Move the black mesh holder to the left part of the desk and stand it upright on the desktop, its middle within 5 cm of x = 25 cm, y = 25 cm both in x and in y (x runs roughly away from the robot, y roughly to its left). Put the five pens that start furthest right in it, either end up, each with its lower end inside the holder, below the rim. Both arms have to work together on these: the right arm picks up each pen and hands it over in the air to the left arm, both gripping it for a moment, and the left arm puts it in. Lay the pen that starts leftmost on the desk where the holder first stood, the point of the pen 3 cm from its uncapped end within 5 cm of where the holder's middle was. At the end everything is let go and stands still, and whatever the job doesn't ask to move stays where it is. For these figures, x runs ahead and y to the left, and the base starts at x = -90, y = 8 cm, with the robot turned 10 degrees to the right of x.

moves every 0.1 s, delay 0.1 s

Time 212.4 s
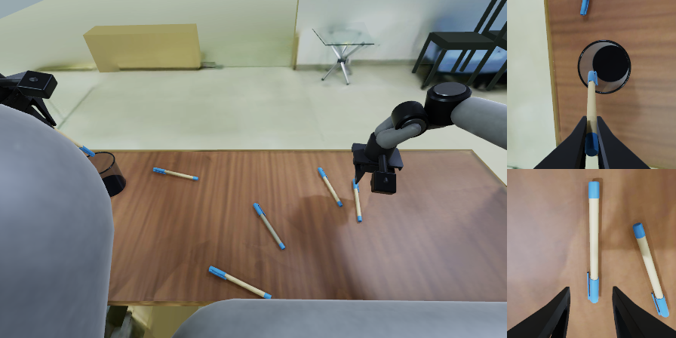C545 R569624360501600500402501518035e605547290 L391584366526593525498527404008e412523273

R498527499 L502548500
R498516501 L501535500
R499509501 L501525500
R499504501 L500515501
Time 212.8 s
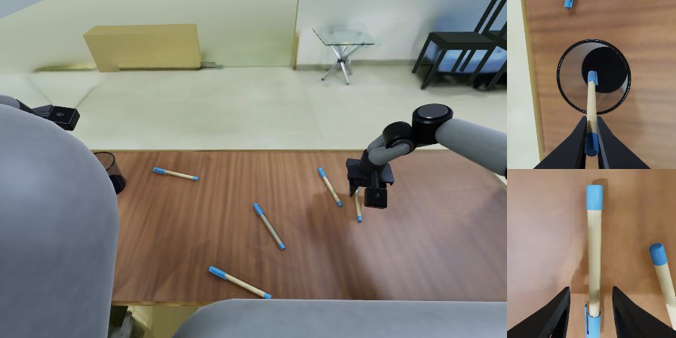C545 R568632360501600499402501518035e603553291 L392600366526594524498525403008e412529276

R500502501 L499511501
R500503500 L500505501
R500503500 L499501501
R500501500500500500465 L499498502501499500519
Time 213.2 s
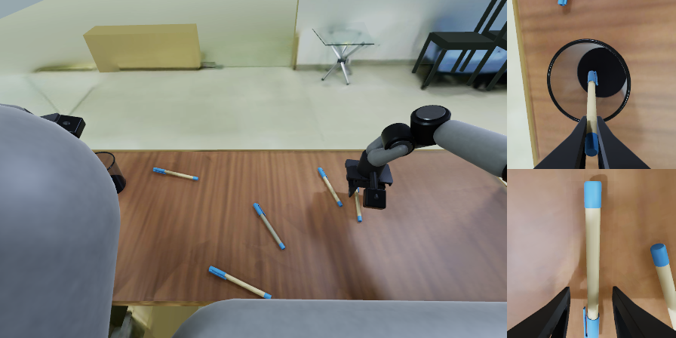C545 R568633360501600500402501517035e603553291 L392603366526594523498525403008e412531277

R500501500500500500465 L499498501501499500519
R501501500500500500478 L498498501501499500516
R501500500500500500493 L498498501
R500500500500500500493
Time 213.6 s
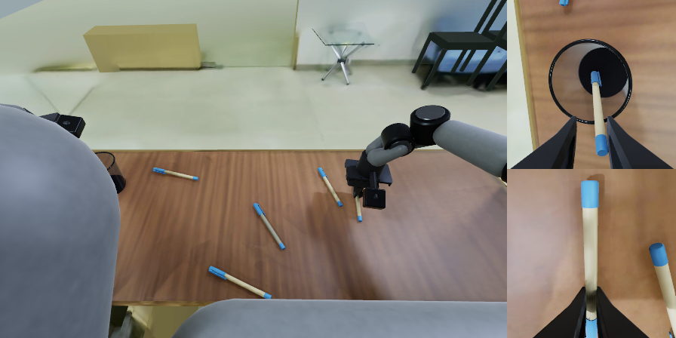C545 R568633360500600500402500517008e603553291 L392603366526593524498525403026e412531277

R501500500500500500493
hold
R500489500 L500488500
R500477499500501501493 L501477500
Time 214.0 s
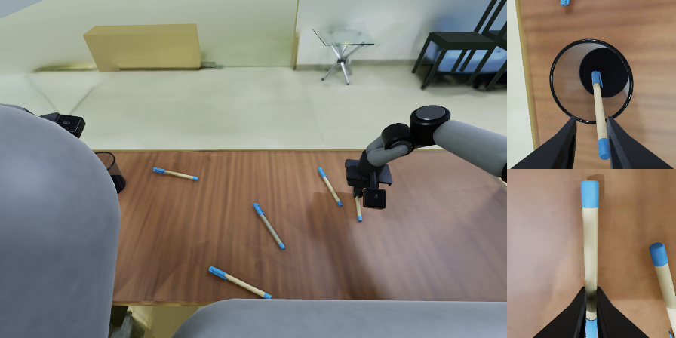C545 R568632360499600499402499517008e604551290 L392601366526593525499526403026e412528275

R493460499498512507493 L513459498500501497511
R491448501496522511493 L526448496500502494511
R481450497495526514493e516475484 L544457491500503492507
R473457493494527515493e516480482 L555470488500502491500
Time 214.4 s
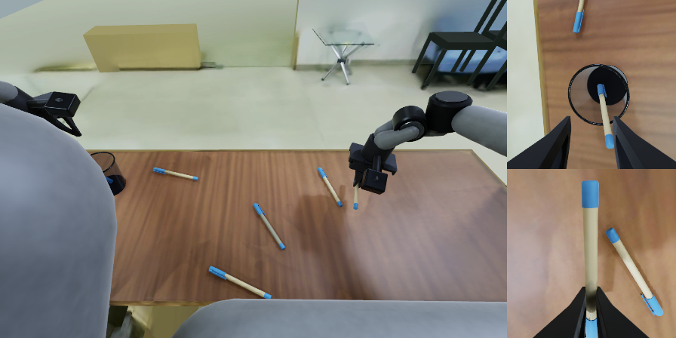C545 R563616360484599497410486542008e607545287 L402586364534591524498526403036e412522270

R463468488493527516493 L563486486500503490500
R460474487493527515493 L565491487500503490500
R456477487494527516493 L565493487500502490500
R454479488494527516493 L564492487500502490500
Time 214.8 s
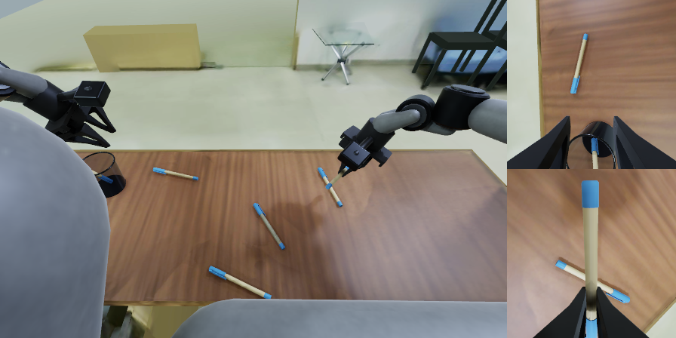C545 R543604355458591500442473577008e612539281 L433582358550584521498525403036e412514262

R454481488494527516493 L564492487500502490500
R453483486493527516493 L565494487500503490500
R453483487493526516493 L567494487500503489500
R454484487494525516493 L567494487500502489500
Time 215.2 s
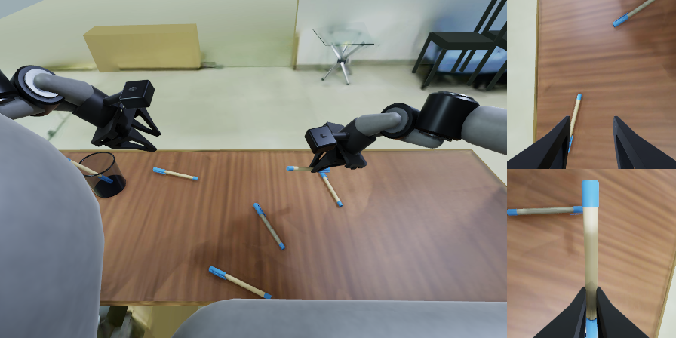C545 R527598352443581512478471593008e613538280 L456581353561577519498526403036e413512260

R463487489495519512493 L567494487500503490500
R469492487495512509493 L568494487500503490500
R484495493498506504493 L567495487500503489500
R494498495 L565495487500503489500
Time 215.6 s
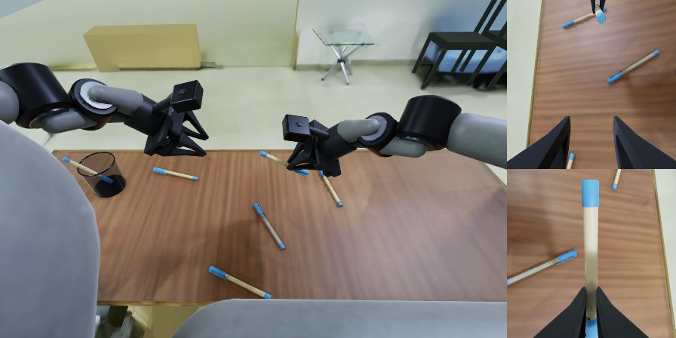C545 R516594350436574521501473596008e612541281 L482579348572568518499526404036e413513262

R498499497 L550497490499503493500
R499499497 L538498491499502495500
R499499497e499491501 L519499496
R499499497e499491501 L507499497
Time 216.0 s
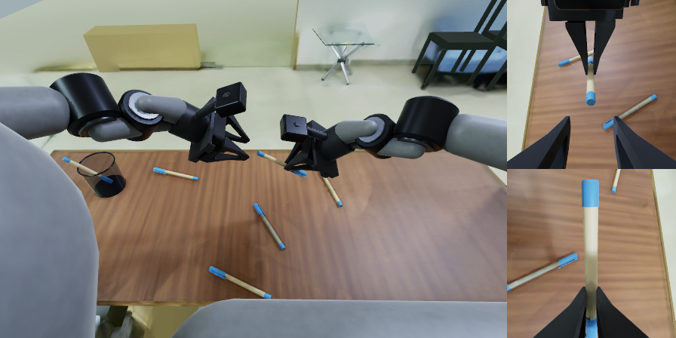C545 R516595349436574521501474597008e612541281 L498578345577562516498527404036e413516266

R499497500
R500496503
hold
hold
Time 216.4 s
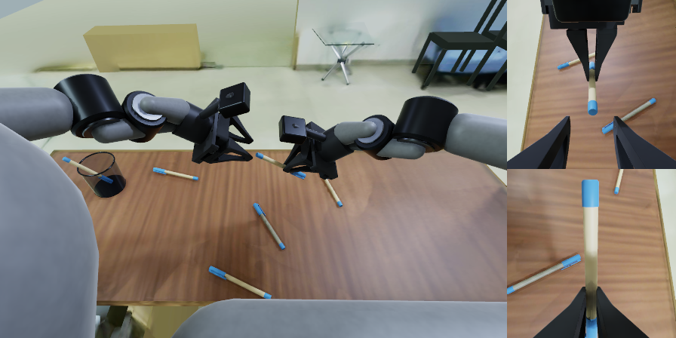C545 R515594349436574521501474596008e611540281 L498578345577561515498526404036e413516267

hold
hold
hold
hold
